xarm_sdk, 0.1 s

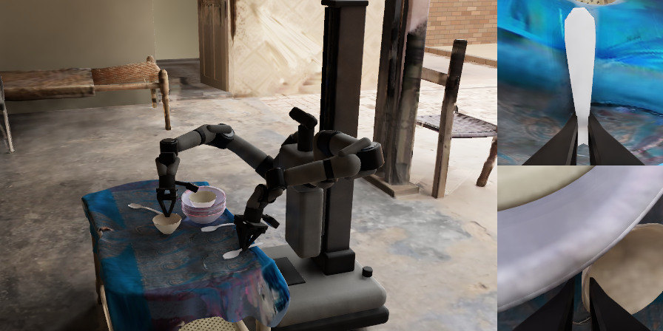R 552 25 47, 9 33 -94, 24 91 35, 12. L 353 282 19, 31 12 -94, -35 94 0, 8. Base. Camera 789 1733 846, -28 -90 -34, -95 30 0
right.set_servo_cartesian([551.8, 24.6, 46.8, 159.8, 0.0, 165.2])
right.set_gripper_position(118)
left.set_servo_cartesian([352.5, 282.4, 18.6, 179.8, 19.6, -159.3])
left.set_gripper_position(77)
base.move(0.0, 0.0, 0.0)

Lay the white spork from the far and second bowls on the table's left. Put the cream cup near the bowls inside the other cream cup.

right.set_servo_cartesian([551.2, 26.3, 48.7, 159.4, 0.2, 165.4])
right.set_gripper_position(0)
left.set_servo_cartesian([349.8, 281.4, 17.5, 179.8, 19.1, -159.4])
left.set_gripper_position(0)
